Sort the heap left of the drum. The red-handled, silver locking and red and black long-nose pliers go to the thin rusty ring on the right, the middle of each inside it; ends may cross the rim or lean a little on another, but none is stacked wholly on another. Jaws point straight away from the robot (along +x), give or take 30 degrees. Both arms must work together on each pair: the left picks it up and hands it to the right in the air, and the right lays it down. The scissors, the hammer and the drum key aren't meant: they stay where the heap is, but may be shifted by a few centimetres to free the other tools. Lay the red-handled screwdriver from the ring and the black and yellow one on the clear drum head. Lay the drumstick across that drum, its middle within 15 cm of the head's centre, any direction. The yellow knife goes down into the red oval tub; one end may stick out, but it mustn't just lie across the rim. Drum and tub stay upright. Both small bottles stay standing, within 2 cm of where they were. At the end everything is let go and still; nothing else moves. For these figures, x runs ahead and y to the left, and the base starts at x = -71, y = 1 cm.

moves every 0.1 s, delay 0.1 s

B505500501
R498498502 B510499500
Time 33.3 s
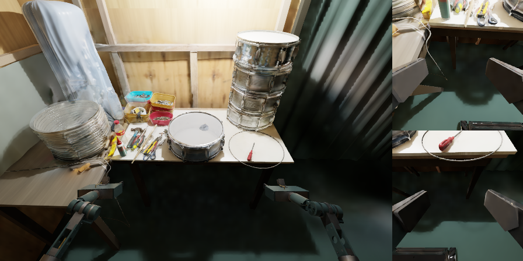C539 R597695379496568573600504502080e605649240 L394692379498567574600498504080e392649240 E500539

R498498502 B515499499
R499499501 B518498499
B519498499
B519497499
B519497499
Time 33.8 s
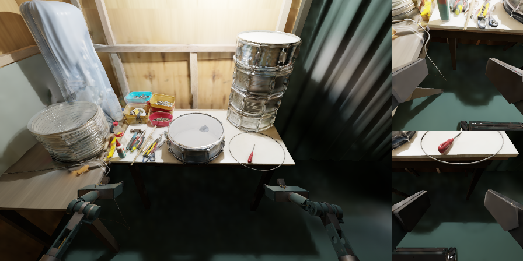C539 R599692375497568573600504501080e607646235 L396689376499567574600498503080e393646236 E500539

B519497499
B519497499
B519497499
B519497499
B519498499
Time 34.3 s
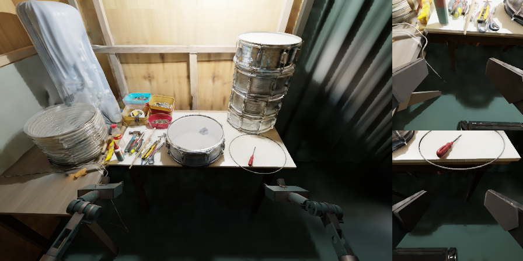C539 R598694375496568573600504502080e607648236 L395691376498567574600498504080e393648236 E500539

B519498499
B519498499
B519497499
B519497499
B519497499
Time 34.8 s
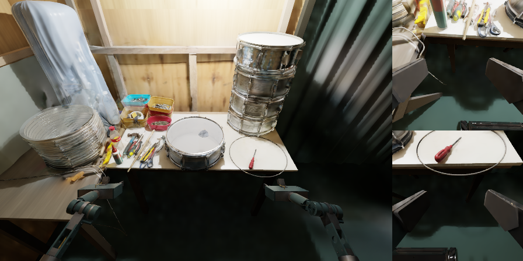C540 R599695373497568573600504500080e606649233 L396692376499567574600498502080e392649236 E500539

B519497499
B519497499
B519497499
B519497499
B519497499
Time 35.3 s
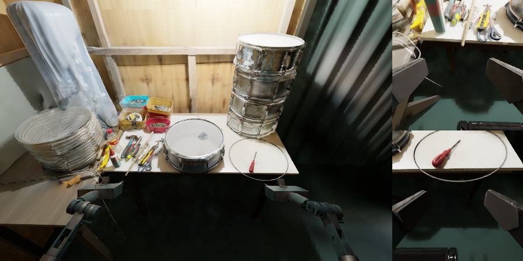C539 R598696374497568573600504501080e606649234 L396693376499567574600498503080e392649236 E500539

B519497498
B519497498
B519497499
B519497499
B519497499
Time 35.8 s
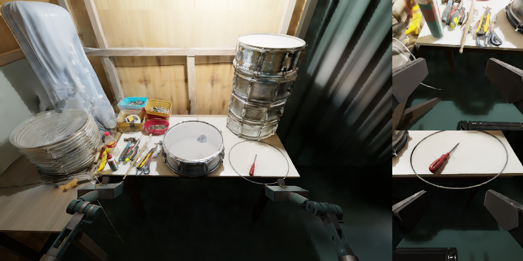C539 R603693374496568573600504503080e613647234 L401690373498567574600498505080e400647233 E500539

B519497499
B519497498
B519497498
B519498499
B519498499
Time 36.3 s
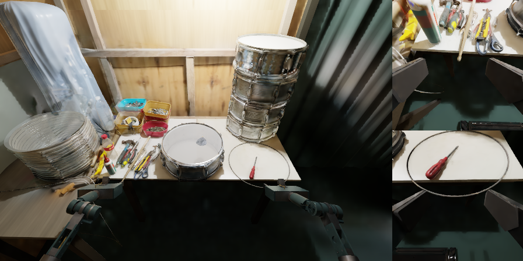C540 R600692372497568573600504501080e607645233 L397689374499567574600498503080e394645234 E500539

B519498499
B520497499
B520497499
B520497498
B519497498
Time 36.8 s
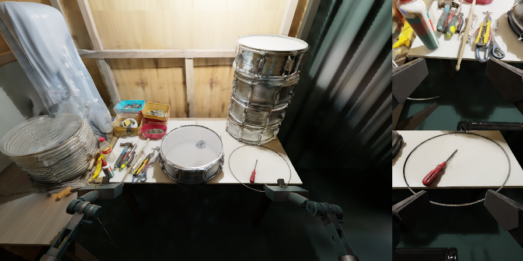C539 R596692378496568573600504502080e604645238 L393688379498567574600498504080e390645239 E500539

B519497498
B519497499
B519497499
B519497499
B519497499
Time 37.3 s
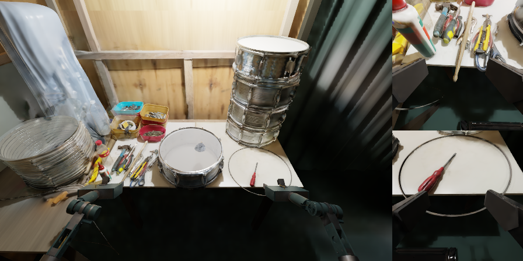C539 R598693379496568573600504502080e607646239 L396690379498567574600498504080e394646239 E500539

B519497499
B519497499
B519497498
B519497498
B519497499
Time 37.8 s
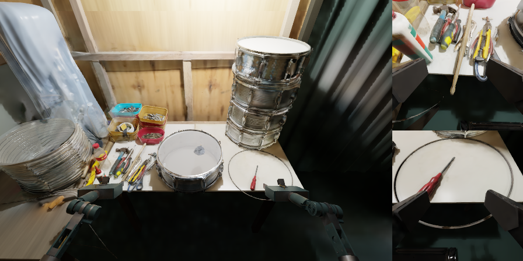C539 R597694377496568573600504502080e606647238 L394691378498567574600498504080e392647238 E500539

B519497499
B519498499
B519498499
B519498499
B519497499
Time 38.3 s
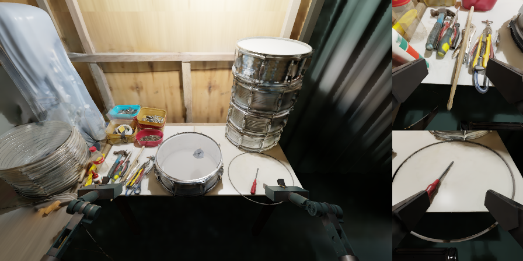C539 R601692378497568573600504501080e609645239 L398689380499567574600498503080e396645240 E500539

B519497499
B519497498
B519497498
B519497498
B519497499
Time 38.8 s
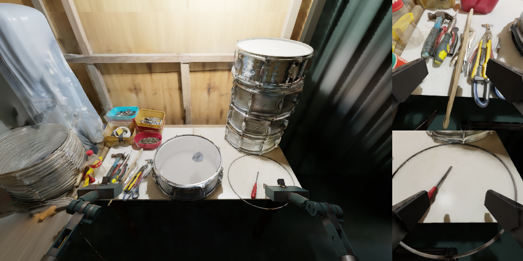C539 R598693374497568573600504501080e606646235 L395690376499567574600498503080e392646236 E500539

B519497499
B519497499
B519497499
B519497499
B519497499
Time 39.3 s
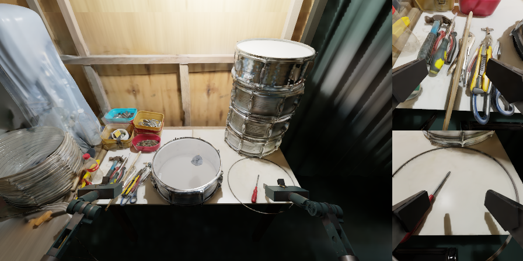C540 R597695367498568573600504500080e603648227 L394692371500567574600498502080e390648231 E500539

B519497498
B519497498
B519497499
B520497499
B520498499
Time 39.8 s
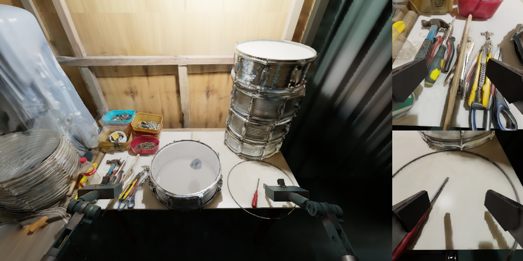C539 R598694378496568573600504502080e608647239 L395691378498567574600498505080e394647238 E500539

B520498499
B519498498
B519497498
B519497499
B519497499
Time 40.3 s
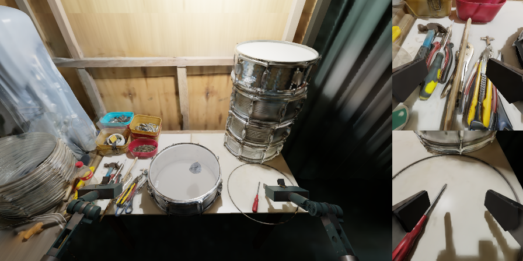C539 R598693377497568573600504501080e605646238 L395690379499567574600498503080e392646239 E500539

B519497499
B519497499
B519497499
B519497499
B519497498
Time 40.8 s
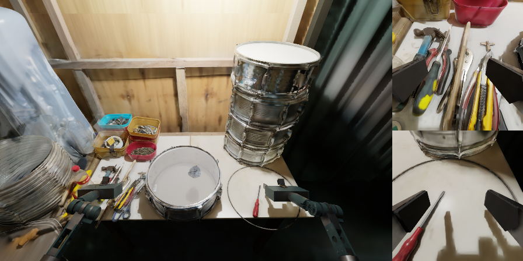C539 R599694376497568573600504501080e607648237 L396691378499567574600498503080e393648238 E500539

B519497498
B519497498
B519497499
B519497499
B519497499
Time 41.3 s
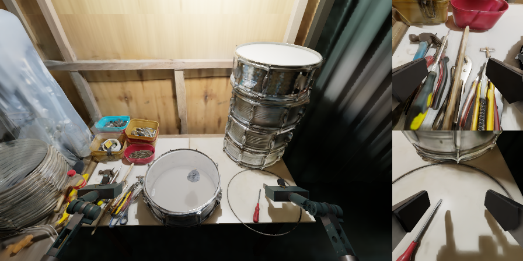C539 R597693375497568573600504501080e605646236 L395690377499567574600498503080e392646237 E500539

B519497499
B519497499
B519498499
B519498498
B519498498
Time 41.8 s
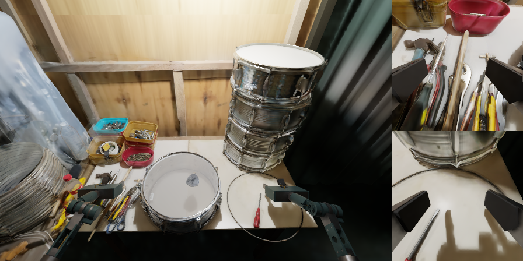C539 R595693374497568573600504501080e602646235 L393690377499567574600498503080e389646237 E500539

B519497499
B519497499
B519497499
B519497499
B519497498
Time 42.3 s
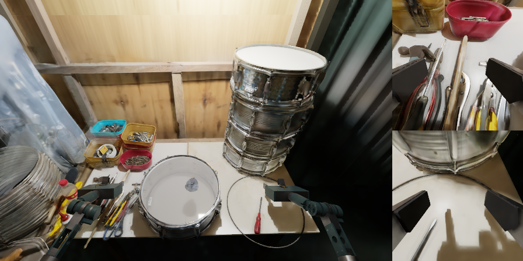C539 R600695376497568573600504501080e608648236 L397692377499567574600498503080e394648237 E500539

B520497498
B515498499
B510498499
B505499500
hold
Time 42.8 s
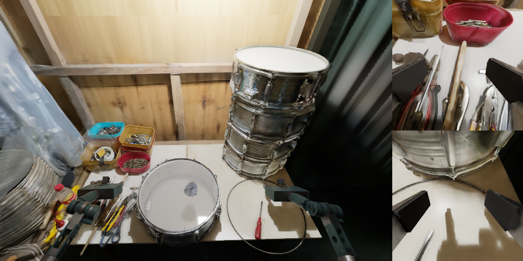C539 R597689379495568573600504503080e606643239 L394686376497567574600498505080e393642237 E500539

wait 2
R495500492497502500500 L502501495496502500500
R490500483494504501500 L504501491492503500500
R479499469489507502491 L505501484487506500489
R473500457485509503491 L508501478482508500489
R468499451483510504488 L508500475478509501487
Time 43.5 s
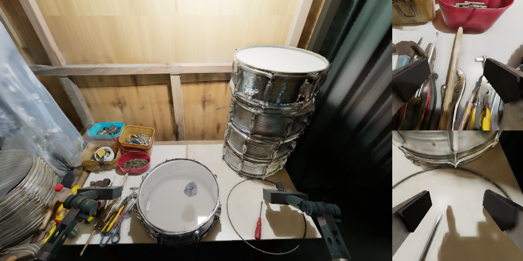C539 R590689366501579562600505493073e595642236 L396688368503581559600498498071e388641242 E500539

R466500447481511503491 L510500473475510500490
R464499447481512503489 L510499473475511500487
R463498447482511504491e475494496 L510499473476511500490
R466498450483510504489e490497498 L509500475478510501489
R471499454484509502491 L508500478479509501491
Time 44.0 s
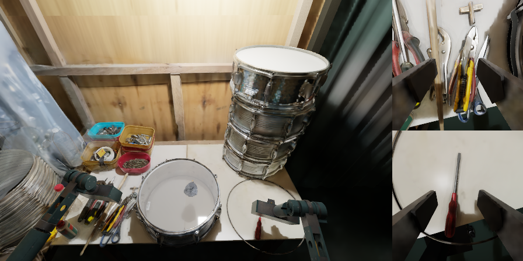C539 R574690336506596529596503471053e577640233 L403689352511598514598492481049e381637258 E500539

R478500467488507502494 L507500484485506500493
R483499478492505502500e507502504 L505499491491504500495
R492499489496503501500e515504505 L502500496496502500500
hold
hold
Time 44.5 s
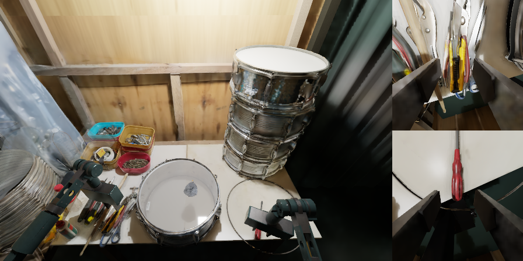C539 R566689325506599516593500463048e577640233 L404689347511599497596488476043e381634267 E500539

hold
R501508503 L502506501
R503515505 L503512503499501500500
R504518506500501499500e519505506 L503514503
R504519506e523505508 L503514503
R504517505 L503513501
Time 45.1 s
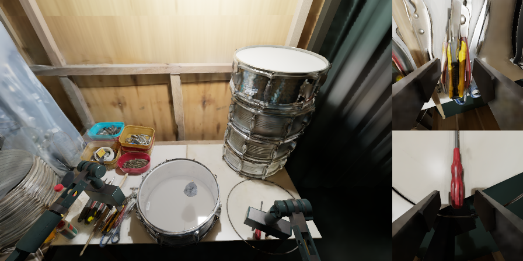C539 R568697328507598516592499462048e581641234 L405695348512599496596488475042e382634268 E500539

R501514502 L502512499
R501513501 L501512499
R501513502e511502504 L501512499
R501508501500501500460e513502504 L501507500500500500460
R501502500500500500460 L501502499500500500460
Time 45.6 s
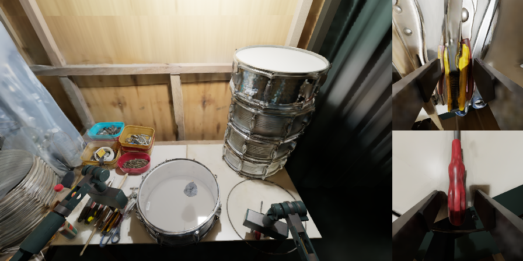C539 R568703329507599515592499461028e585641236 L406700348511599496596488475032e382635267 E500539

R500500500500500500473 L500499500500500500469
R500500500500500500473 L500500500500500500469
R500500500500500500473 L500500500500500500469
hold
R500490500 L500490500
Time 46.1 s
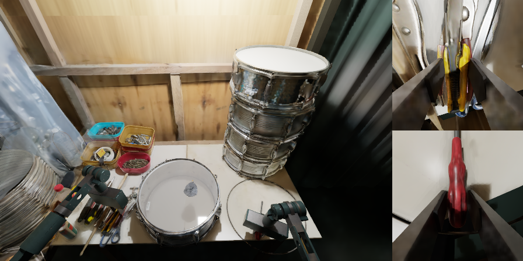C539 R568703329507599516592500461028e586642236 L406700348511599496596488475032e382635268 E500539

R500480500 L500480500
R500466501 L500467501
R500457501 L500457501
R500463503e506501515 L501462503
R499472502e508501514 L501472502
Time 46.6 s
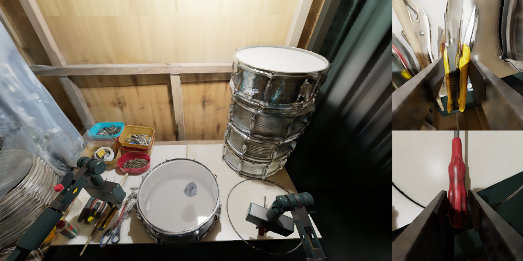C539 R568687329506599516592500461028e586642239 L407684348512599496596488475032e382634270 E500539

R501485501 L500486501
R500496501 L500496501
hold
hold
R496494504 L501495509
R492488508 L502490517
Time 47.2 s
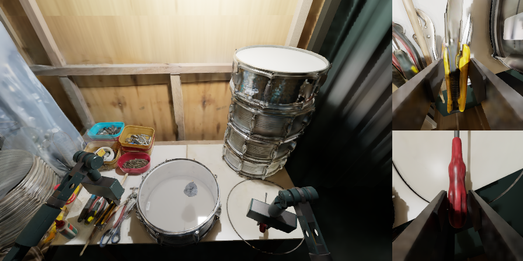C539 R568683329507599515592499461028e587641245 L407680349511599496596488475032e383632274 E500539

R485477516 L504484534
R480469522e492494539 L506480547
R475462527e491491548 L507482551508512501490
R474458530 L507488549514523503490
R467459528 L505494547514526505490
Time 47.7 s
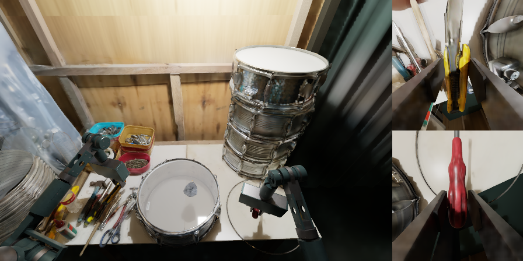C539 R558666340507599515592499461028e581638261 L410673371510599504590493458032e384623288 E500539

R461462525 L505497548515526505490
R453471519500492500490e489481540 L506498548515526504490
R447479513500485500490e495482536 L506499547515526504490
R447489507501483499490 L506499547515526505490
R443496501500482500490 L506499546515526505490
